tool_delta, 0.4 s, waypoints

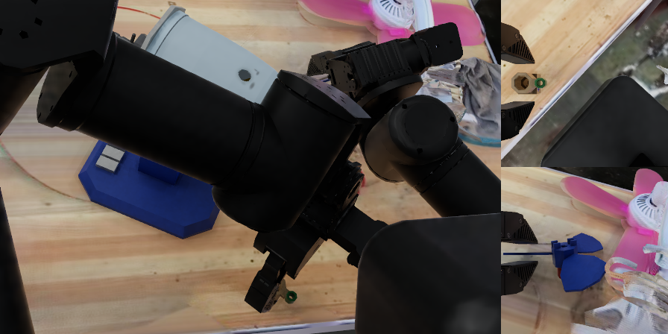R 279 812 660, -6 82 56, 41 54 -74, 23. L 201 802 327, 8 100 -3, -61 2 -80, 49. Camera 850, 18 84 51, 98 -21 0

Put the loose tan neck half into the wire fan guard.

R498501501499500500477 L500500501501500500466
